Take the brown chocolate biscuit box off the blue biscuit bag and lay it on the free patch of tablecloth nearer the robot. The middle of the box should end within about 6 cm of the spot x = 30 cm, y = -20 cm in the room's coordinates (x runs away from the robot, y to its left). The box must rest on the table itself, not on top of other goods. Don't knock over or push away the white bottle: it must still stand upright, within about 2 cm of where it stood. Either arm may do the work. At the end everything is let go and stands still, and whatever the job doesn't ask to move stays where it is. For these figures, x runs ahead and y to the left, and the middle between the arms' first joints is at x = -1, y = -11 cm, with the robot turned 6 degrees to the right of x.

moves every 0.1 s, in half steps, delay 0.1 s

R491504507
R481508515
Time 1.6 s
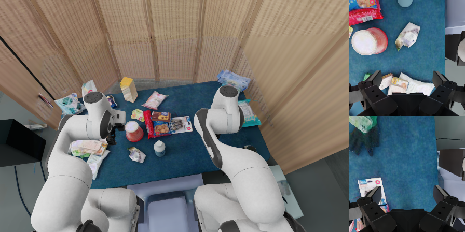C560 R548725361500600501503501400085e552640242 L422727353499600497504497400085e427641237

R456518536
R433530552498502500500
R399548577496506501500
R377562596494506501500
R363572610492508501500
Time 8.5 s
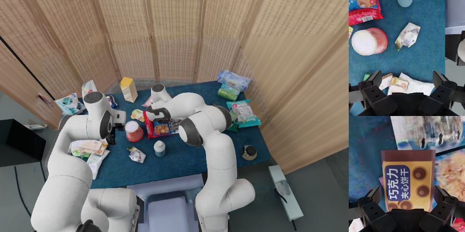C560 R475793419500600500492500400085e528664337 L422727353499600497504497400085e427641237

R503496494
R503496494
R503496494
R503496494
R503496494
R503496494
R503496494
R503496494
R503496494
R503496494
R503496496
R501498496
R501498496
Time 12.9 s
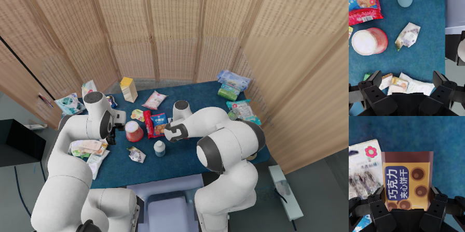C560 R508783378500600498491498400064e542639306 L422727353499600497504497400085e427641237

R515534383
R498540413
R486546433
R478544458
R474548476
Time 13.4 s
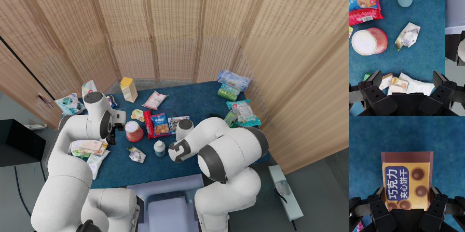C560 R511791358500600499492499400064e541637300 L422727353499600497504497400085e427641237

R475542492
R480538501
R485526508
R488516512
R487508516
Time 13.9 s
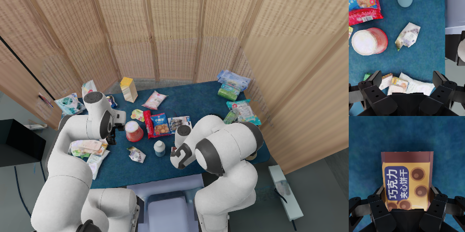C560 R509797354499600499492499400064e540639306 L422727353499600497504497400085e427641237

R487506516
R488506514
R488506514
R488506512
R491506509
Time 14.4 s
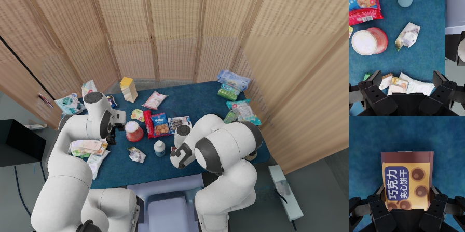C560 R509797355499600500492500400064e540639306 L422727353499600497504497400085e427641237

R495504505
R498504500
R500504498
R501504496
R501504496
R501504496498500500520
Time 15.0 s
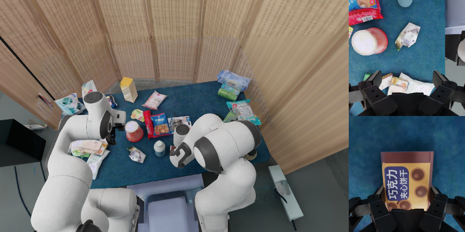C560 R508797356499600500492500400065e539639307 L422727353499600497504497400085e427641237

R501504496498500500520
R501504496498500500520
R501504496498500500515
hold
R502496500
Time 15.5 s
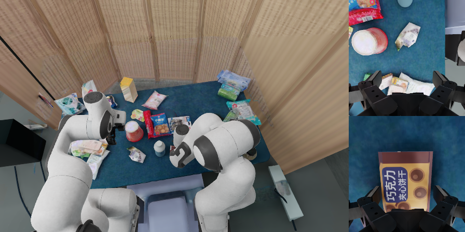C560 R508798356499600499492499400085e539640308 L422727353499600497504497400085e427641237

R502492500
R502492500
R502492500
R502492500
R502492500
R502492498
R502480498
R504468499
R504434499
R508404499
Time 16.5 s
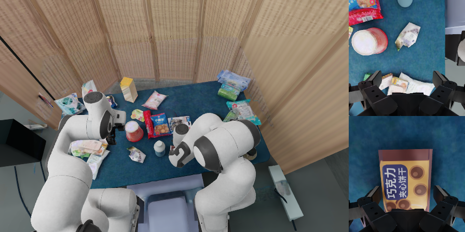C560 R507797356499600499491499400085e539639306 L422727353499600497504497400085e427641237

R510380500
R512368498505496497500
R513388494506496499500
R511414492504496499500
R508452487
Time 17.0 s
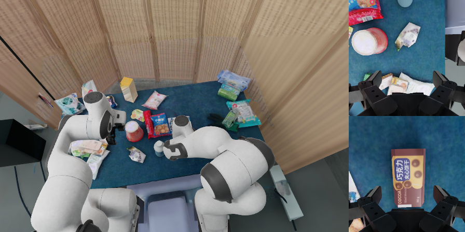C560 R507778358500600499491499400085e542634286 L422727353499600497504497400085e427641237

R507482483
R503500482
R503508482
R501506484
R500506488
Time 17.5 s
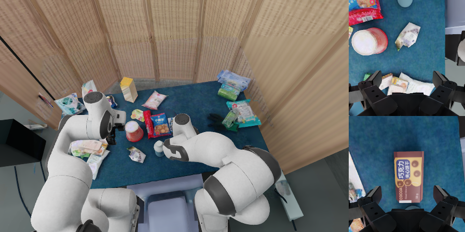C560 R508773357501600500491500400085e543633278 L422727353499600497504497400085e427641237

R500504490
R501502496
hold
R502498502
R501496504
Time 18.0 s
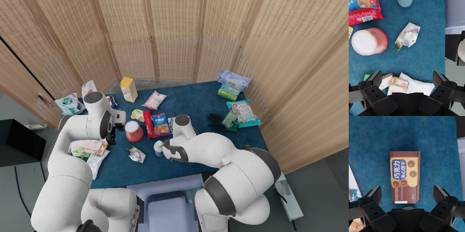C560 R507774355500600498493498400085e543633278 L422727353499600497504497400085e427641237

R502496502
hold
hold
hold
hold
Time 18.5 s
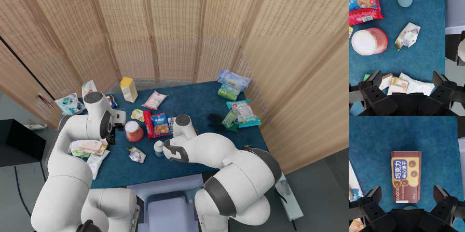C560 R508774356500600499493499400085e544633278 L422727353499600497504497400085e427641237

hold
hold
hold
hold
hold
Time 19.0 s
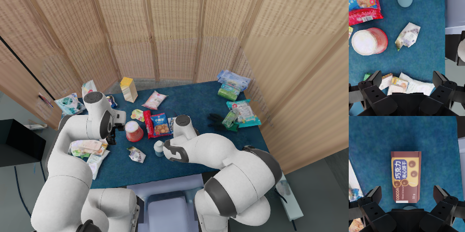C560 R508774355500600499493499400085e544633277 L422727353499600497504497400085e427641237

hold
hold
hold
hold
hold
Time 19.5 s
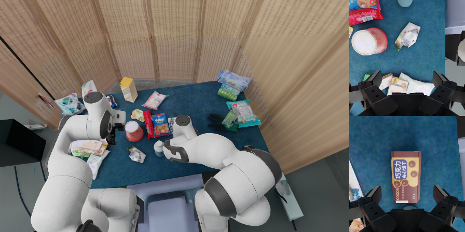C560 R508774355500600499493499400085e544633277 L422727353499600497504497400085e427641237

hold
hold
hold
hold
hold
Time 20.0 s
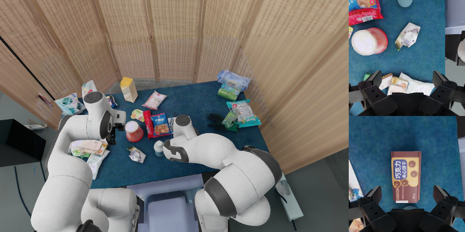C560 R508774355500600499493499400085e544633277 L422727353499600497504497400085e427641237

done
